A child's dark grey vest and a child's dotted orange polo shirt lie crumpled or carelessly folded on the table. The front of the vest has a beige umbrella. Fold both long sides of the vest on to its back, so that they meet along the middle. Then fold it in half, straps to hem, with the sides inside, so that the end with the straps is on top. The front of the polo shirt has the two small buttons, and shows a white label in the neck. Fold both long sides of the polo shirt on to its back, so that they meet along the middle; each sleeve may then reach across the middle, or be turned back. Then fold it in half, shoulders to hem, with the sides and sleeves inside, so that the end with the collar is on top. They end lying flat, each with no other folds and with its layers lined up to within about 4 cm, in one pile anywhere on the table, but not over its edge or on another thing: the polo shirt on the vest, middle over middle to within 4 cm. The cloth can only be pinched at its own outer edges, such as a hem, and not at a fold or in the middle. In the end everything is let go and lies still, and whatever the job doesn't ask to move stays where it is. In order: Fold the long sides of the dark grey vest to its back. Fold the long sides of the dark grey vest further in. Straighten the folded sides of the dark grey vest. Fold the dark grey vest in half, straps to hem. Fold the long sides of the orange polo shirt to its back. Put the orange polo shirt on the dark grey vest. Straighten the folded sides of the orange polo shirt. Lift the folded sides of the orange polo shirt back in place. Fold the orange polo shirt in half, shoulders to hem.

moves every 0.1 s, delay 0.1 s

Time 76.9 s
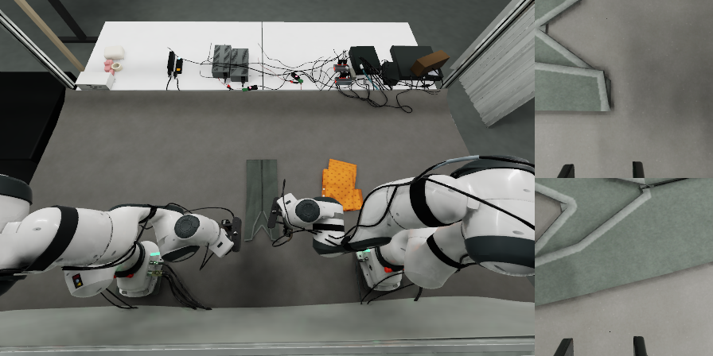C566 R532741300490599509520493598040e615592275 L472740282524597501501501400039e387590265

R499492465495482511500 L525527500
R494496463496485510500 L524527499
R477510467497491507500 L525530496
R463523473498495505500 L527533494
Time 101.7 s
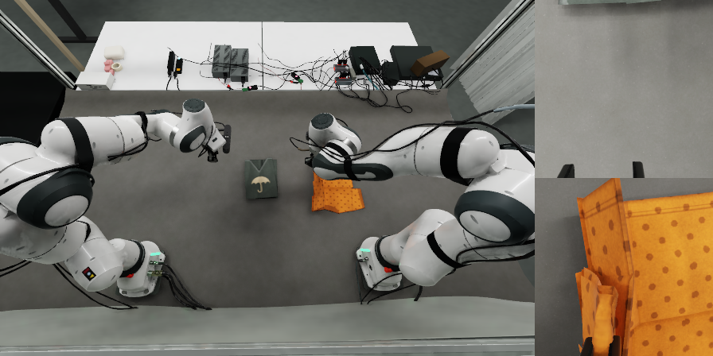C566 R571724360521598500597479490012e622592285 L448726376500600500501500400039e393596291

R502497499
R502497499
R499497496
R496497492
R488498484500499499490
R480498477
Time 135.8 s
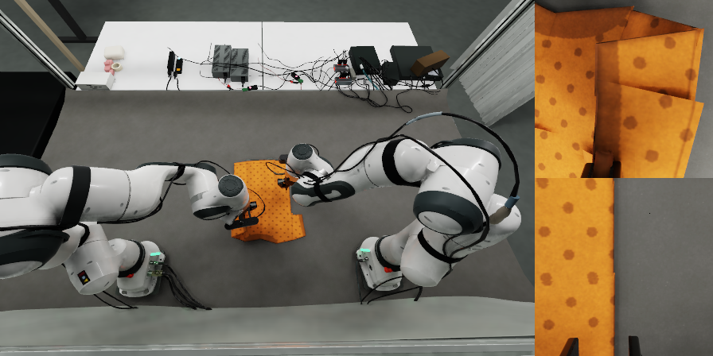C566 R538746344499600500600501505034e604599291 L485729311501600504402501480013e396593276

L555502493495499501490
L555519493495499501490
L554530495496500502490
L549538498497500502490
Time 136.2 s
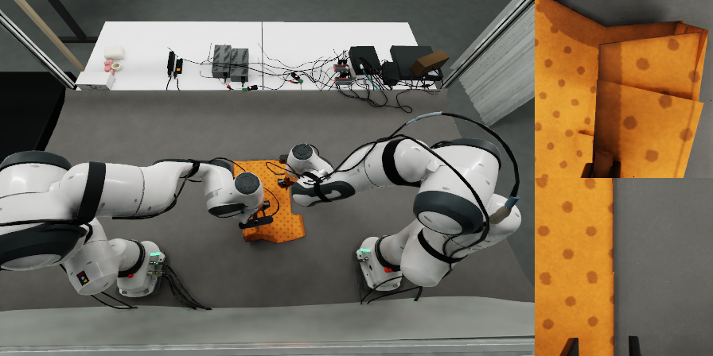C566 R538746344499600500600501505034e604598291 L498730310502600502402502480012e402596279

L545542499
L539544501
L534546502
L527541502
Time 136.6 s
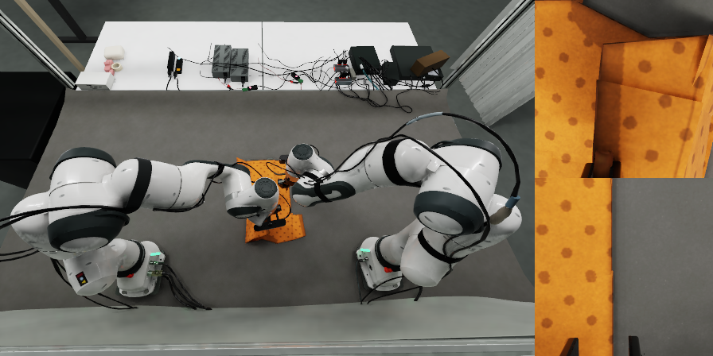C566 R538746344499600500600501505034e604598291 L509743309500600500402500480012e415605287

L523536502
L518525502
L514516502
L510505502
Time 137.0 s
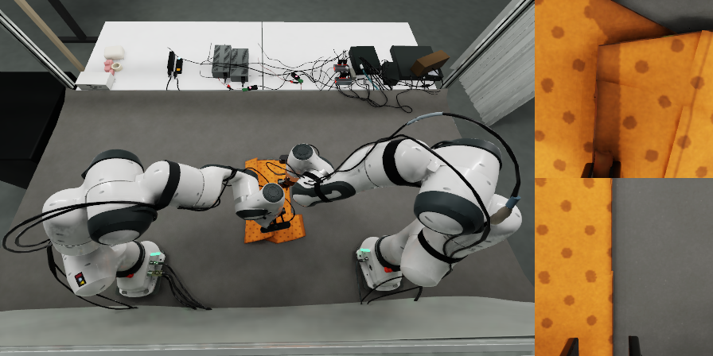C566 R538746344499600500600501505034e604598291 L514755309500600499402500480012e424613290

L507498501
L505494501
L504493501
L504494501
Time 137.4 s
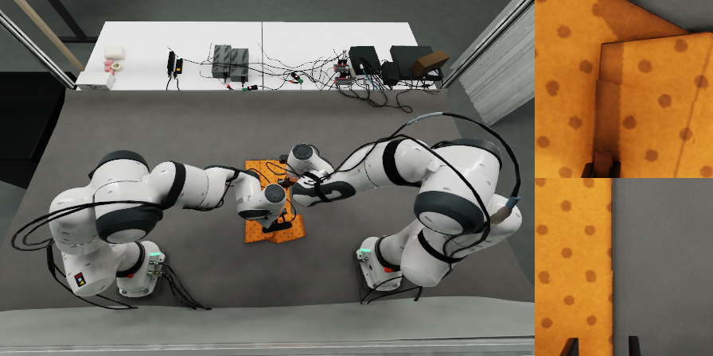C566 R538746344499600500600501505034e604598291 L515757309500600499402500480012e426615291

L503494501
L502495500
L500496500
L499497500
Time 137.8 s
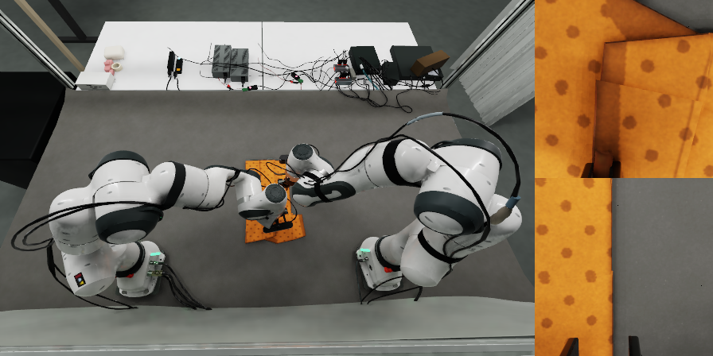C566 R538746344499600500600501505034e604598291 L517756309501600499402501480012e426615291

L498497500
L497498500
L497498500
L498498500
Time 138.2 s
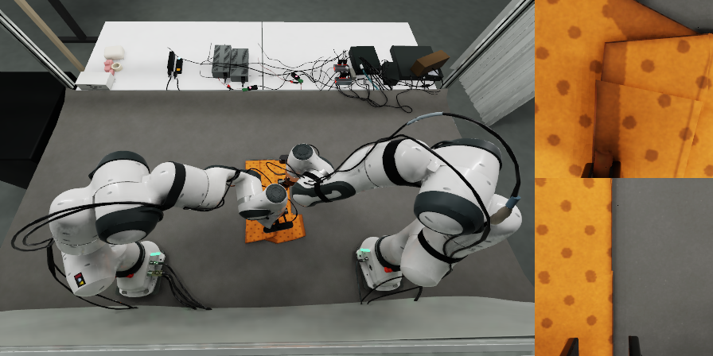C566 R538746344499600500600501505034e604598291 L516756309500600500402500480012e426615291

L498498500
L499498500
L499498500
hold
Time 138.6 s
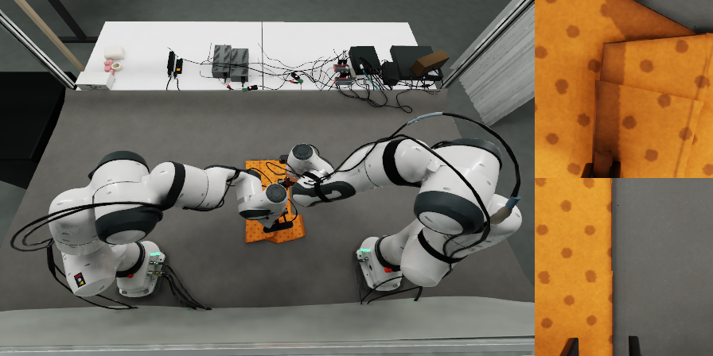C566 R538746344499600500600501505034e604598291 L516756309500600500402500480012e426614291

hold
hold
hold
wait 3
L499501499500500500521
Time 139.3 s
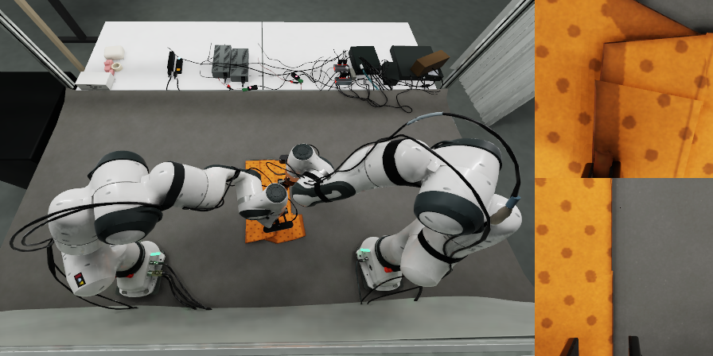C566 R538746344499600500600501505034e604598291 L516755309500600500402500480012e426614291

L499501499500500500521
L499501499500500500521
L500500499500500500511
hold
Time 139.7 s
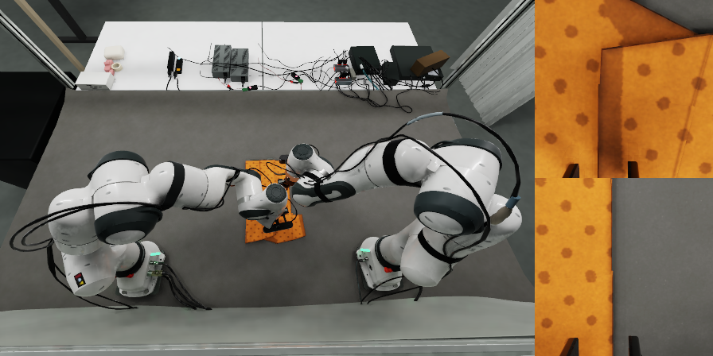C566 R538746344499600500600501505034e604598291 L516756309500600500402500480033e426614291

hold
hold
hold
hold
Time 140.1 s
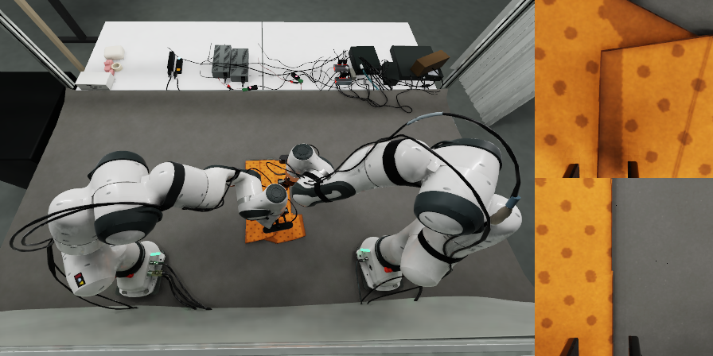C566 R538746344499600500600501505034e604598291 L516756309500600500402500480033e426614290

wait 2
L499490501
L497480500
L479467493500498500500
L460456485500496501500
L441462476499481501500
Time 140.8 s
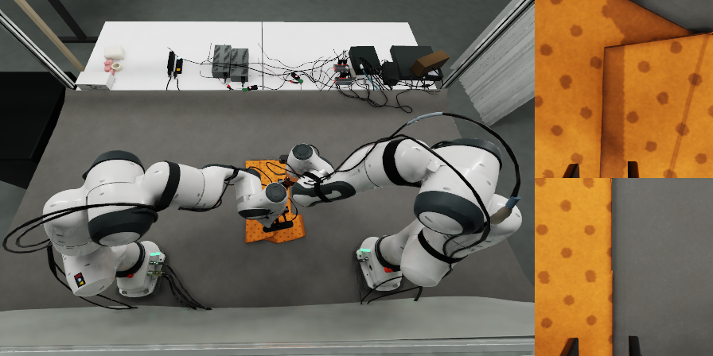C566 R538746344499600500600501505034e604598291 L515751309500600501402500479033e423611289

L428470468498467500500
R500507500 L428481464498456499500
R500514500 L434490464498452498500
R500525501 L444495465498451498500
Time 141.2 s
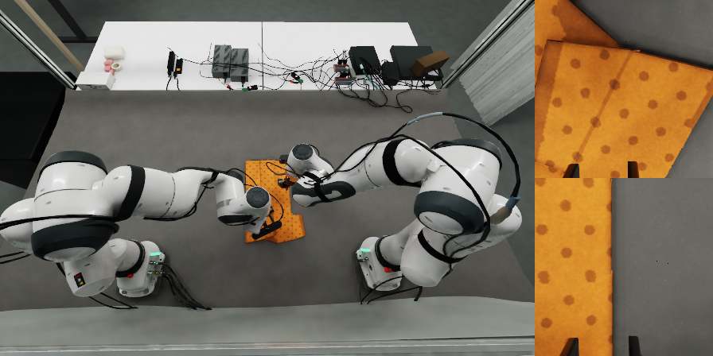C566 R538746343499600500600501505034e604599291 L497743303498600502413499450033e410600281

R499535501 L452497466498451497500
R497540503 L459498465498453497500
R496541504 L462498464498455497500
R495534504 L467498464499461497500
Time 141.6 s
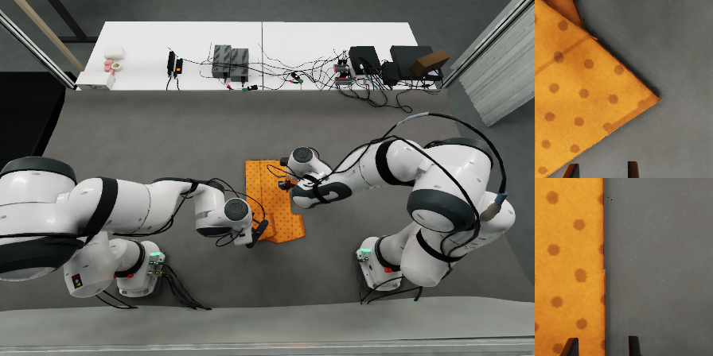C566 R539752343500600500600500505034e602600293 L481743293497600501447500415033e401594274

R494526505 L472498465499467497500
R493517505 L479497471499476497500
R492511506 L486497476498483497500
R491508507501500501467 L494496484498490497500
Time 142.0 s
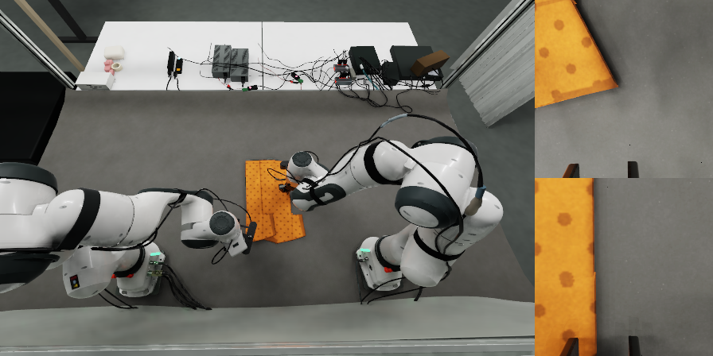C566 R540758342500600499600500505034e598603295 L472744284497600502477501403033e394592270

R491507507501500501467 L500496490498494497500
R492508506501500501467 L504496493498497497500
R493508505500500500483 L505496494498498497500
R495508504500500500489 L506497494498498498500
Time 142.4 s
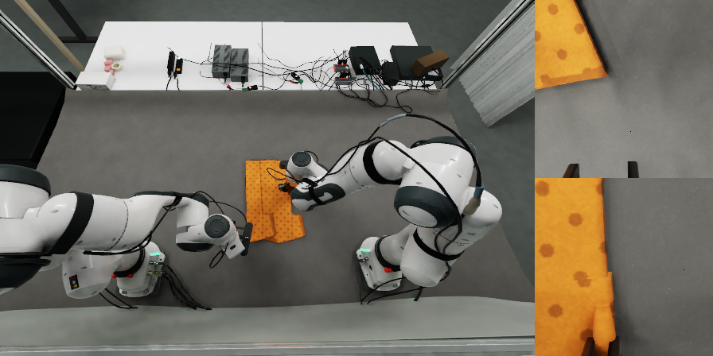C566 R539758343500600500600500505011e598603296 L469744283498600502482501402033e392591269

R497506503500501500489 L506497494498498498500
R498503502500500500489 L505497495
L504497498
R502500498 L502498500
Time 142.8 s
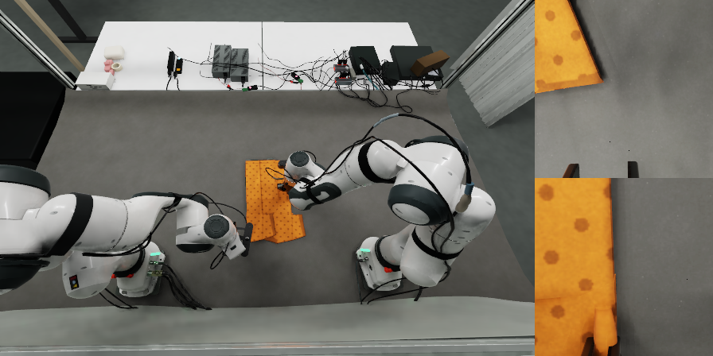C566 R537760344499600500600501505011e596605297 L470743281499600500485500401033e392591268

R502499498 L501499502
R503499498 L500500502
R503495498500500498490 L499501502
R503491498500500496490 L499501502
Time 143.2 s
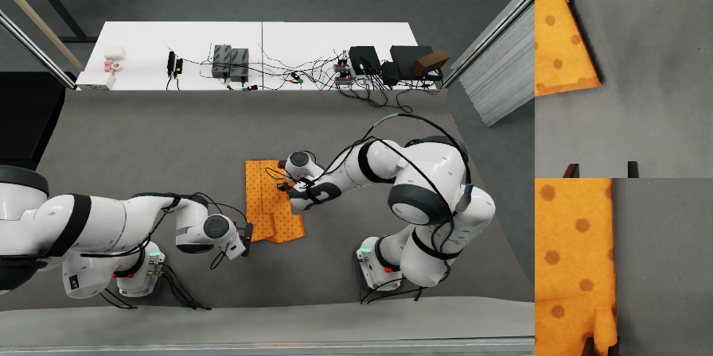C566 R537760344499600500600501505011e596605297 L471742281500600500485500401033e392591268

R503481498500500492490
R501470499501500488490
R496456500502500484490
R491445502504501482490
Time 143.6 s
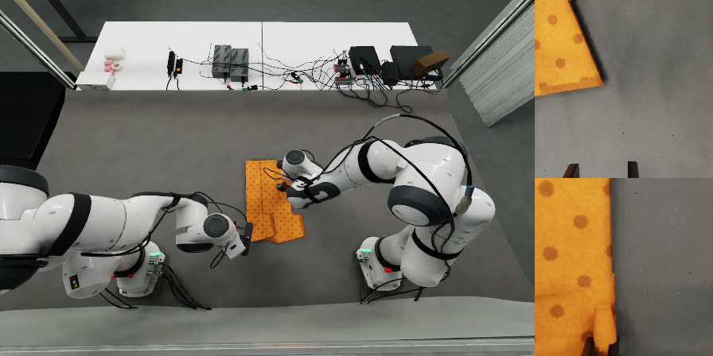C566 R538758343506600497600494505011e595605296 L471742281500600500484500401033e392591268

R485440503504501481490
R480440504505500481490
R475447506506500481490
R470454508506500480490
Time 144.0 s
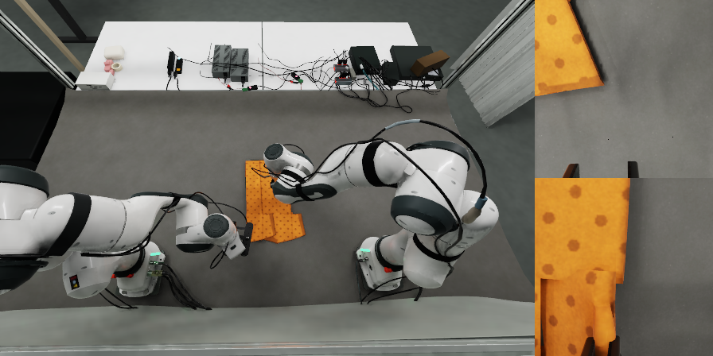C566 R532744341523597496597477506011e594604292 L471743281500600500484500401033e392591268

R464468510507500479490
R457481512507500478490
R454497514507500478490
R452507515508500478490
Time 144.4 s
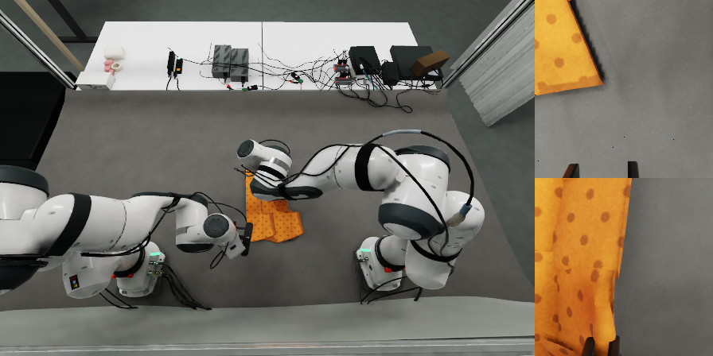C566 R523733339540592496592461508011e586610292 L471743281500600500484500401033e392591268

R458516516508501480490
R464519517508501482490
R474515517508500486490
R482508517509500489490
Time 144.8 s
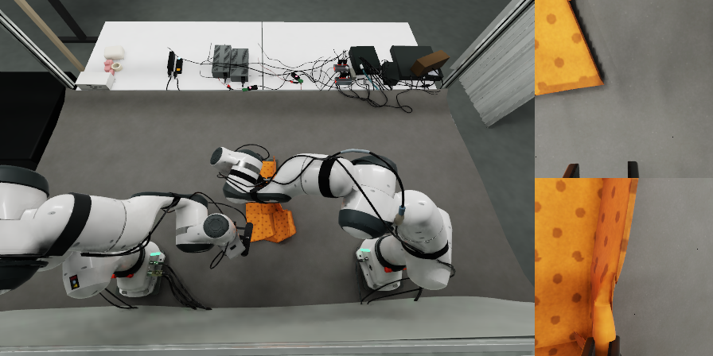C566 R512739339555583496583446508011e571628295 L471743281500600500484500401033e392591268

R489498516509500493490
R494490514509500495490
R497485513509500496490
R499483512509500497490
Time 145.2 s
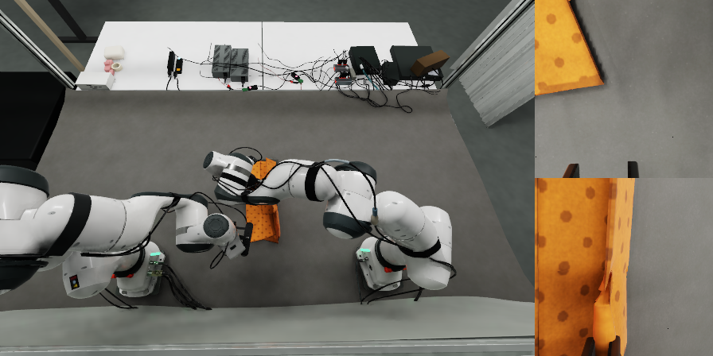C566 R508743340559580496580441509011e565639296 L471743281500600500484500401033e392591268

R500485512509500497490
R501487511509500497490
R501489508507500497490
R501492505505500498490
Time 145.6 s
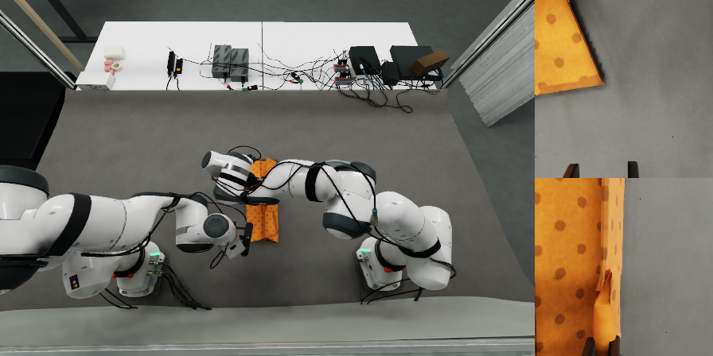C566 R508741342560580499580440506011e565639296 L471743281500600500484500401033e392591268

R501496503
R501499502
hold
hold
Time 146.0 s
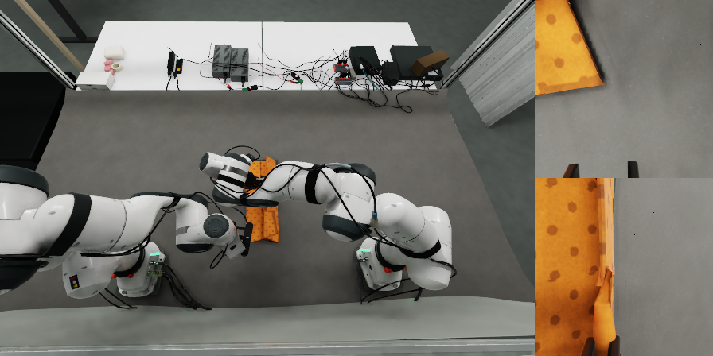C566 R508739343562579502579438504011e564639295 L471743281500600500484500401033e392591268

hold
hold
hold
R500501499499500500529
R500501499499500500529
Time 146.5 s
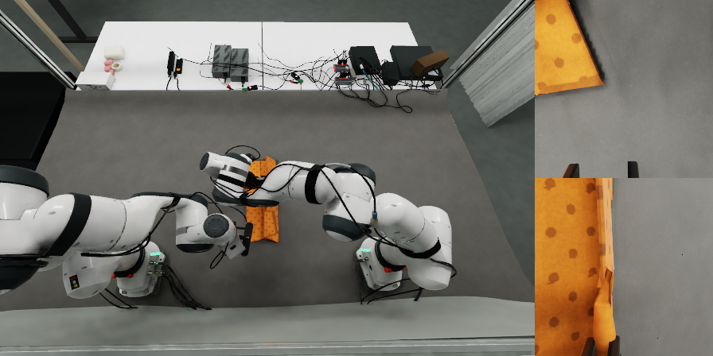C566 R508739343562579503579438503011e564639295 L471743281500600500484500401033e392591268

R500501500499500500529
R500501500499500500519
R500501500499500501506
hold
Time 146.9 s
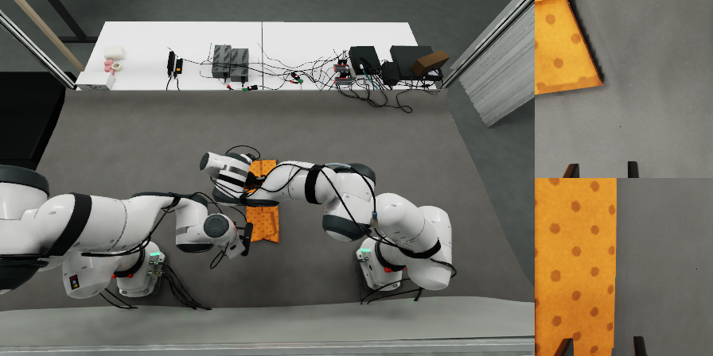C566 R508739343562579502579438503040e564639295 L471743281500600500484500401033e392591268

hold
hold
hold
hold
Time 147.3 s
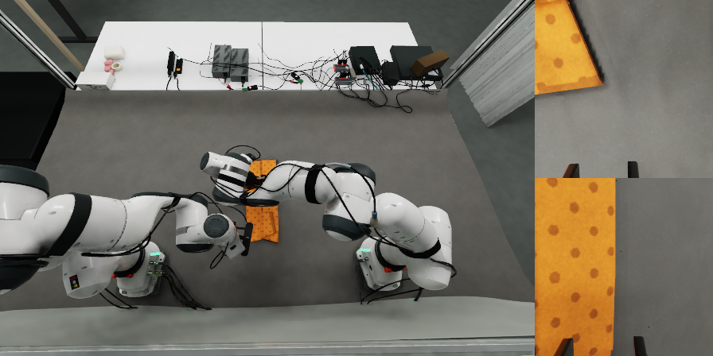C566 R508739343562579502579438503040e564639295 L471743281500600500484500401033e392591268

R499501498
R499501498
R501492498499497502490
R504484498498494503490
R516480493497489505490
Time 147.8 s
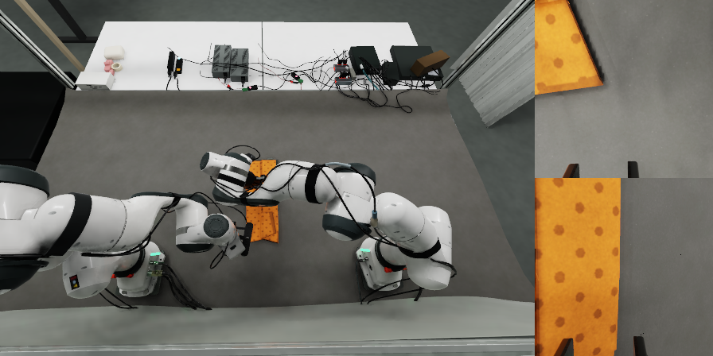C566 R508740343561579502579439505035e565638295 L471743281500600500484500401033e392591268

R529477489497485506500
R543480484496480508500
R554484479495476509500
R559488470494471512500
